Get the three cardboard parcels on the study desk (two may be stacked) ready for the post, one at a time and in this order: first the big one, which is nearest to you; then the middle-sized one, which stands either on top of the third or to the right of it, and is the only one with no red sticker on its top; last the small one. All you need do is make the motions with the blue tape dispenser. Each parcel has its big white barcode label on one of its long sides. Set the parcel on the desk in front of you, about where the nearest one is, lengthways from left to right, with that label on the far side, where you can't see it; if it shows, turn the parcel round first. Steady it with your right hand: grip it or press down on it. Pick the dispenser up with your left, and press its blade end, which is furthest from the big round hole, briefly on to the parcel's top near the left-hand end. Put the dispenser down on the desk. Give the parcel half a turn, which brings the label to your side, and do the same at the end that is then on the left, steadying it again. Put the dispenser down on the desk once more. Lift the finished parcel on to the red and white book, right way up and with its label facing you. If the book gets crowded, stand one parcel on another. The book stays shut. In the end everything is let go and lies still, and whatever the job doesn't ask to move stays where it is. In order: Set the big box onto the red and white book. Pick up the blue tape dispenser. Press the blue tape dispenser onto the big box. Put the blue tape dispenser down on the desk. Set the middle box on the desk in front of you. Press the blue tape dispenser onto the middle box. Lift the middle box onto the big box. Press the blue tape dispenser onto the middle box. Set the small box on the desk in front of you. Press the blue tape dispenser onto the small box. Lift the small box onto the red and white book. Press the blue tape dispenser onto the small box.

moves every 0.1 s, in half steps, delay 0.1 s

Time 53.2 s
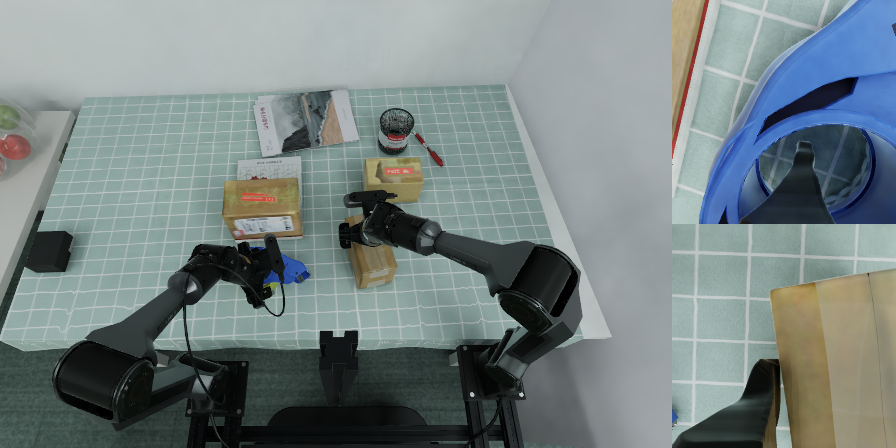C563 R519708344496596528600504502088 L464715323519597515534508406063

R525510489454602510500 L500502498500502500500
R525510489453600516500 L500502496500504498500
R521510487451596526500 L502506490502508490500
R517510487450592534500 L505508482505512484500
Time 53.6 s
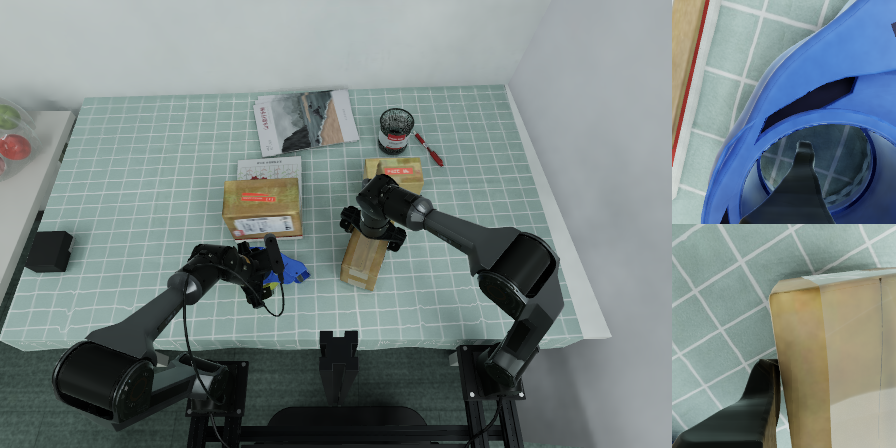C563 R520708343496600505585506447088 L464715323520597516532509406063

R511510488450586546500 L507512478505514480500
R507510488454584554500 L509512478505514480500
R503510486459580564500 L509510484503510486500
R498508490465576570500 L507506488500504492500
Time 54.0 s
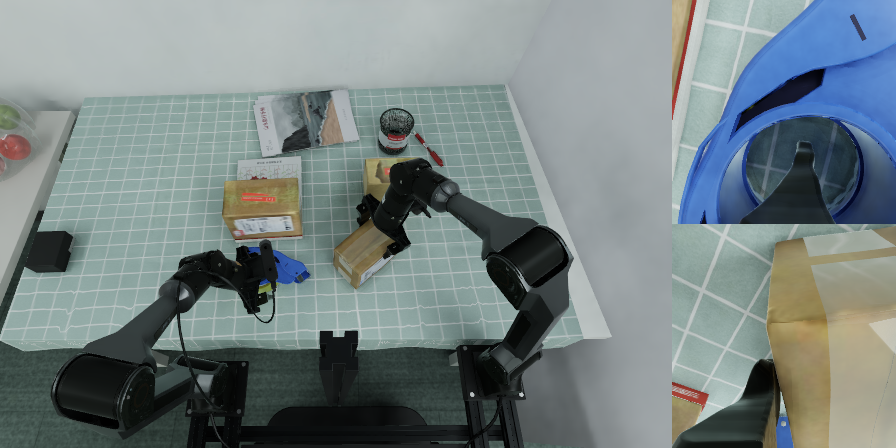C563 R521708341466593487548505412088 L465716320531593517525509404063

R496506496475570573500 L502506492
R496504502483566573500 L502506492
R496502504491556564500 L502506492498500500460
R498500508497548556500 L502506492498498500460
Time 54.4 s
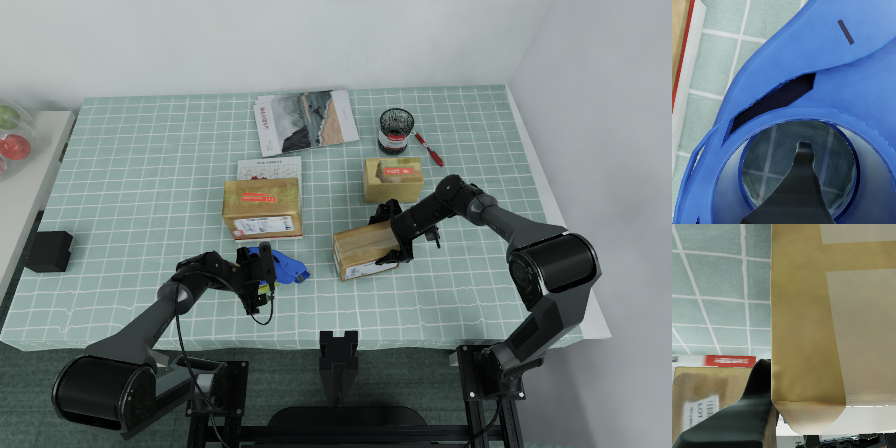C563 R520707341428570496510504401088 L465716320532593517525509404049

R500500508500534540500 L500504494498498498460
R504500510503524528500 L500502496498500500479
R504502506501514516500 L500504494498500500490
R506504502500508508500 L502502496498500500490
